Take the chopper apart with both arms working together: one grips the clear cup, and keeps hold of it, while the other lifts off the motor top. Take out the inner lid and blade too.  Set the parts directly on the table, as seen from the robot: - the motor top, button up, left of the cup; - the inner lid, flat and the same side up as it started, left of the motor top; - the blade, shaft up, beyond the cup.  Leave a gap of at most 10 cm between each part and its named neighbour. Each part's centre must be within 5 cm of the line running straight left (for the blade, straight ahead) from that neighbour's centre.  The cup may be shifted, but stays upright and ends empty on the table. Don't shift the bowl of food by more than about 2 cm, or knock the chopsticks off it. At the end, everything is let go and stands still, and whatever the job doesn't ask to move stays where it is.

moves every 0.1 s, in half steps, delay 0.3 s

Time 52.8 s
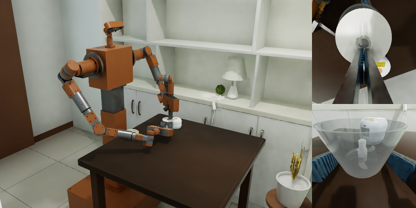C519 R518708712538534586592500460086e412674639 L527691720500600499459501591002e527666779

L584498597
L583498598
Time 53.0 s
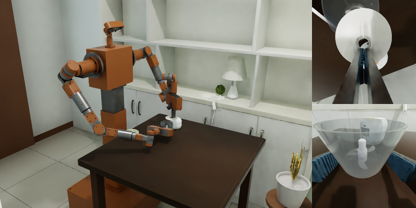C519 R518708712538534586592500460086e412674639 L533691728499600499459500591002e531666787

L574502586
L563508575
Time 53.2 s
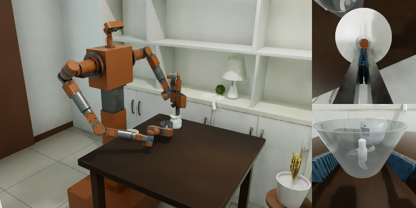C519 R518708712538534586592500460086e412674639 L542690737499600499459500591002e535665797

L544540552
L526570531
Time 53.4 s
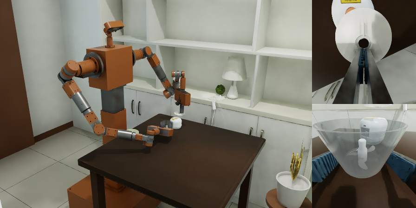C519 R518708712538534586592500460086e412674639 L551690747499600499459501591002e538663807

L509578520
L499580509
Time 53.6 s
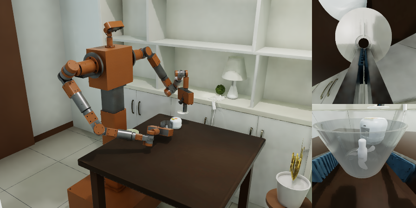C519 R518708712538534586592500460086e412674639 L557692754500600499459501591002e539662816

L496558502
L498534503
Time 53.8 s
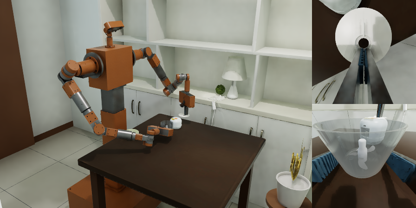C519 R518708712538534586592500460086e412674639 L559700756500600498459501591001e537663821

L499522502
L499518502
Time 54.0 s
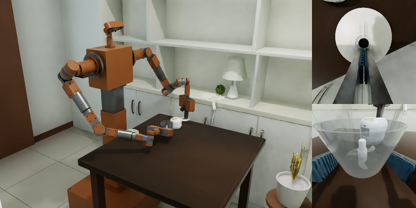C519 R518708712538534586592500460086e412674639 L559708757499600499459501591002e534664823

L500510500
hold
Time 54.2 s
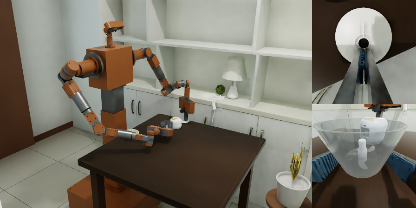C519 R518708712538534586592500460086e412674639 L559711757499600499459501591002e533665824

hold
hold
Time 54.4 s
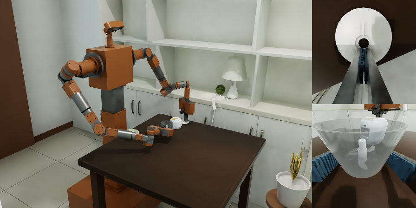C519 R518708712538534586592500460086e412674639 L559713757499600499458501591002e533665825

L500500500500500500514
L500500500500500500511
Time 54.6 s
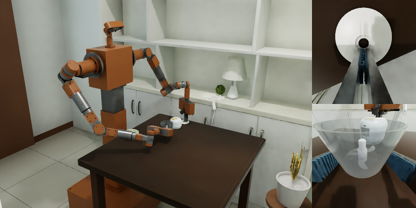C519 R518708712538534586592500460086e412674639 L559713757499600499458500591002e532665825

L500500500500500500505
hold
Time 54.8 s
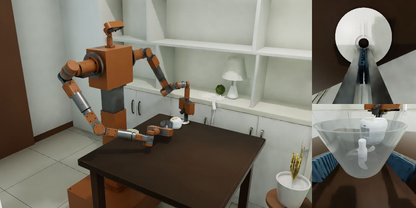C519 R518708712538534586592500460086e412674639 L559713757499600499458500591007e532665825

hold
hold
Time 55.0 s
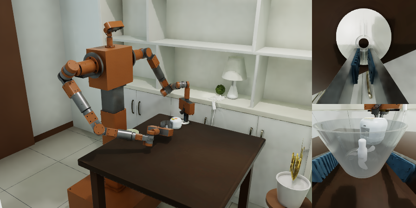C519 R518708712538534586592500460086e412674639 L559713757499600499458500591013e532665825

L500480500500500500516
L499460502500500500516
L501428498498500499507
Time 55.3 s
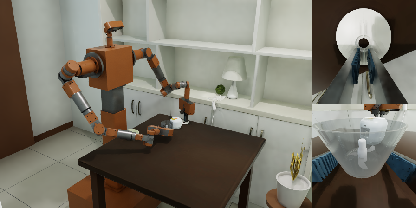C519 R518708712538534586592500460086e412674639 L559713757499600499458500591013e533665825

L500402496
L483418474
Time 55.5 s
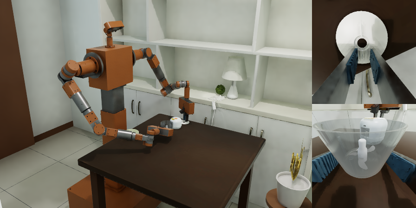C519 R518708712538534586592500460086e412674639 L559710758499600500459500591025e533665824

L463442452
L436470424
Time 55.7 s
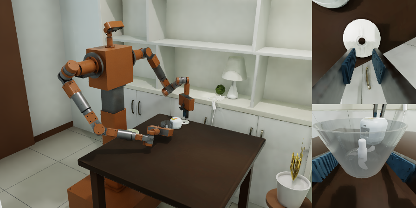C519 R518708712538534586592500460086e412674639 L558702758499600500460500591028e536663822

L416492403
L406500395
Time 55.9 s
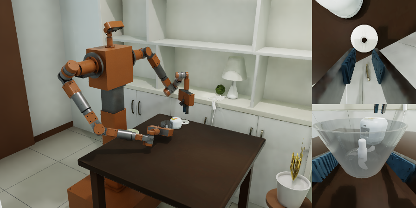C519 R518708712538534586592500460086e412674639 L556693755500600500459500591028e538662816

L405500394
L405500397
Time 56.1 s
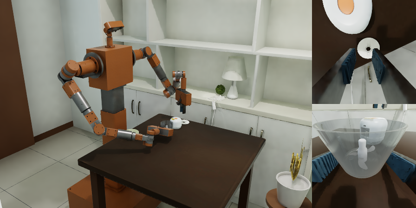C519 R518708712538534586592500460086e412674639 L548691746500600499459500591028e537664806

L407498398
L428512422499500502500
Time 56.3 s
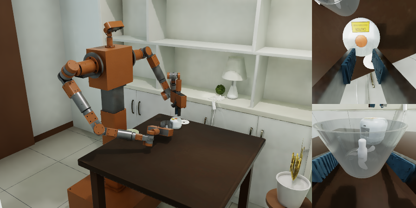C519 R518708712538534586592500460086e412674639 L538691735500600499459500591028e533666794

L449528444
L476538474
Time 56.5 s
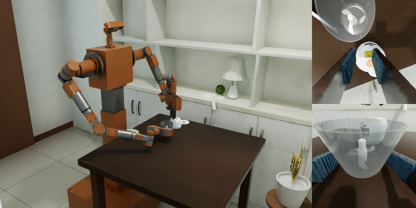C519 R518708712538534586592500460086e412674639 L528692724500600499459500591028e528667783

L491540495
L499524502
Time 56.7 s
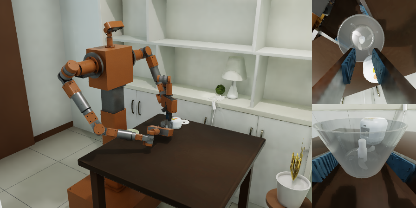C519 R518708712538534586592500460086e412674639 L521693716499600499459501591028e524668776

L501506503
hold
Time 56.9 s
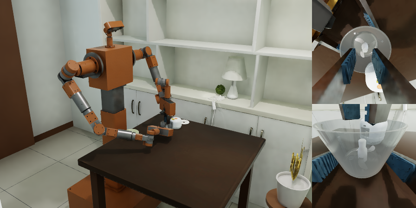C519 R518708712538534586592500460086e412674639 L519697713499600498459501591028e522669776

hold
L500512500500500500494
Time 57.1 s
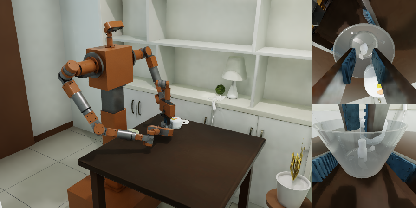C519 R518708712538534586592500460086e412674639 L519699714499600499458500591028e522670777

L500522500500500500494
L500524500
L500524500
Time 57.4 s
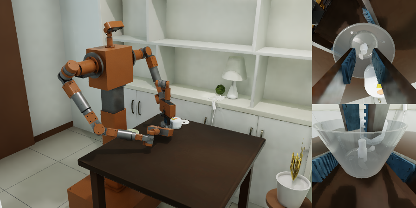C519 R518708712538534586592500460086e412674639 L519700714499600499458501591027e522670778

L502514501500500500477e483510501
L501504503501500498477e483508497
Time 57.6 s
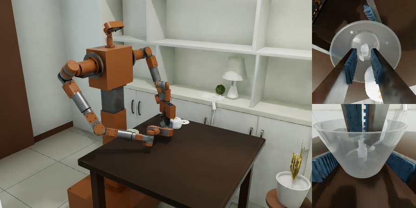C519 R518708712538534586592500460086e412674639 L519702714499600498458501591023e522670779

L496500500500498500488
L498500499500500500489
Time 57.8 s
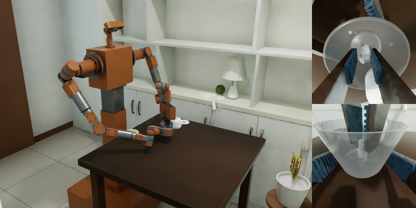C519 R518708712538534586592500460086e412674639 L519704714499600499458501591018e521671780

L500500500500500500489
L500500500500500500489
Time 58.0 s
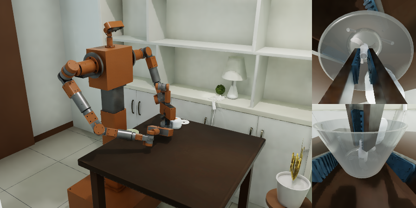C519 R518708712538534586592500460086e412674639 L520705714500600499458501591012e519672780

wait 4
L500486500
L500472500
L499458497
L499450497
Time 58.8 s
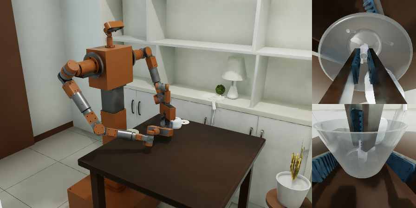C519 R518708712538534586592500460086e412674639 L519704714500600500459500591012e519671779

L500432496
L499418497e495478446
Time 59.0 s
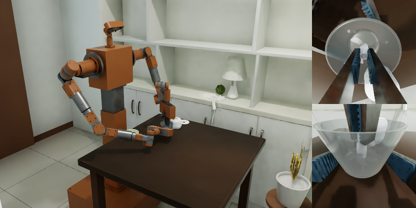C519 R518708712538534586592500460086e412674639 L519701714500600500459500591012e520671777

L516434484e504474451
L531454472
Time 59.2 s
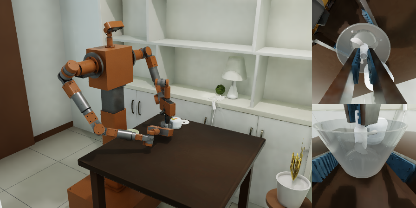C519 R518708712538534586592500460086e412674639 L519693715500600500459500591012e520669772

L562476455
L586492437
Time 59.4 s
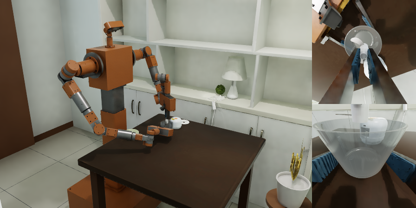C519 R518708712538534586592500460086e412674639 L520687714500600500459500591012e520667769

L588500443
L580506448
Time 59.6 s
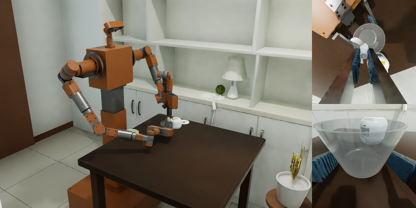C519 R518708712538534586592500460086e412674639 L524683710500600499458501591012e523663765

L553538466
L528566484
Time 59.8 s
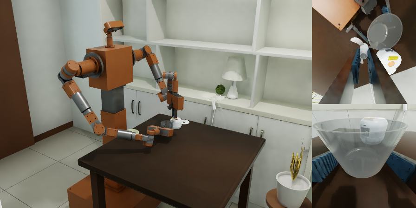C519 R518708712538534586592500460086e412674639 L533683703500600499459501591012e528658762

L509580496
L502582501
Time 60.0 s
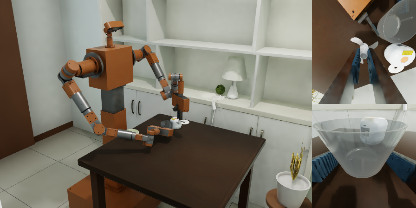C519 R518708712538534586592500460086e412674639 L541684698500600498458501591012e531654761

L500560504
L500536504
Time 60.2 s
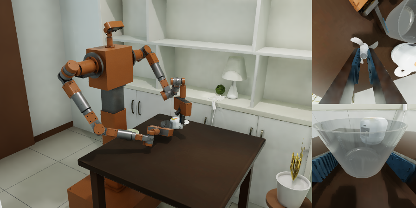C519 R518708712538534586592500460086e412674639 L543692696500600498458502591012e532655763

L500524500
L500518500
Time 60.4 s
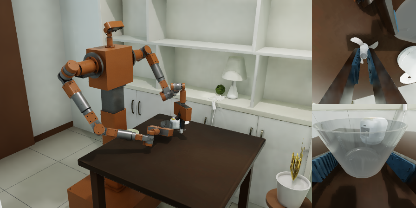C519 R518708712538534586592500460086e412674639 L543700696499600499458501591012e530658766

L499510502
hold
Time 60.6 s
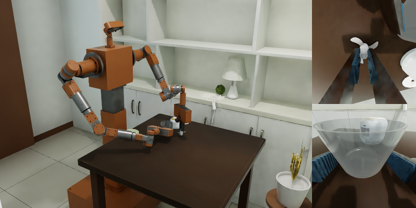C519 R518708712538534586592500460086e412674639 L544703696500600499458501591012e530659767

hold
hold
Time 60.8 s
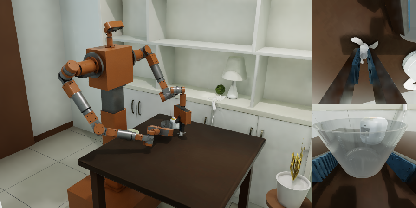C519 R518708712538534586592500460086e412674639 L544705696500600499458501591012e529659767

R500500500500500500514 L500500500500500500514
L500500500500500500513
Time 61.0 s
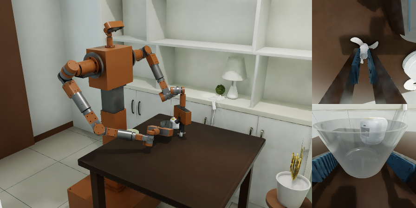C519 R518708712538534586592500460086e412674639 L544705696500600499458501591012e529659767

L500500500500500500508
hold
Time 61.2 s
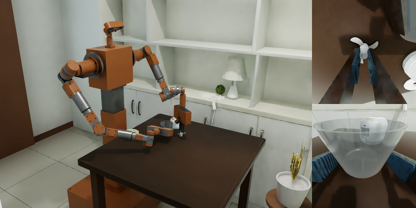C519 R518708712538534586592500460086e412674639 L543705696500600499458501591014e529659767

hold
hold
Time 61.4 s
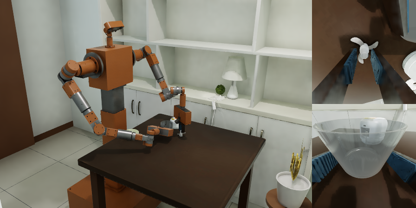C519 R518708712538534586592500460089e412674639 L543705696500600499458501591024e529659767

R497498493 L500490500500500500516
R494496487 L502480501500500500516
R491488476 L503466502500500500507
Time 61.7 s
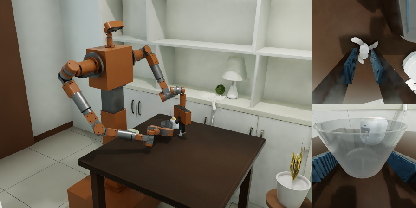C519 R518708712538534586592500460089e412674639 L543705696500600499458501591024e529659767

R488486465 L504452505
R487476460 L508442510
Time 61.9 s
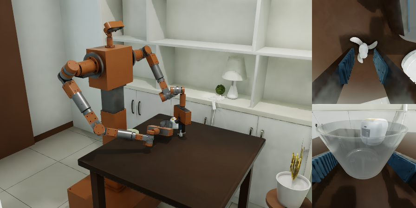C519 R517708712537533587592500461089e412674638 L543704697500600499458501591036e530659767

R487470455 L512436514
R490472462 L516446516
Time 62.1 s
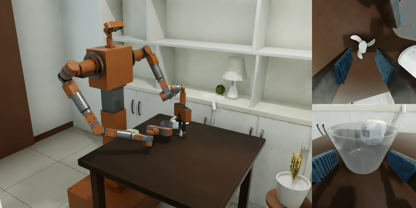C519 R516706708537533587592500461089e410674635 L544699698500600500459500591040e531658766

R492472470 L518456517
R494480478 L512470514
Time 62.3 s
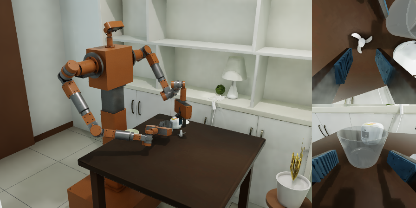C519 R515703705537533587592500461089e409674633 L545694699500600500459500591040e532656766

R498488485 L508480510
R500494493 L502490504
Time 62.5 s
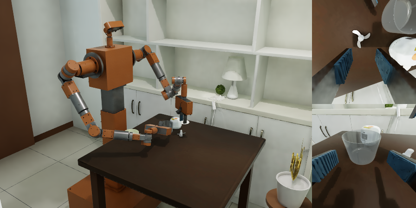C519 R513700701537533587592500461089e408674630 L546688701500600499459500591040e534654765

hold
hold
